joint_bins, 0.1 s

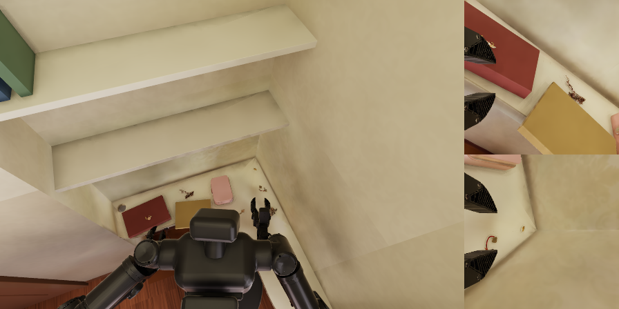R joints 48 -27 11 -146 -20 19 -32, 331 -206 135, 91 -3 -40, -3 -100 0, 48. L joints 82 45 9 -130 -7 1 31, 183 341 51, 87 1 -50, -34 -72 -60, 39. Camera -134 -50 1417, 51 0 -86, 1 -100 1

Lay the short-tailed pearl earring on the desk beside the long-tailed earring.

128 128 128 128 128 128 128 118 135 131 142 134 147 110 113 94
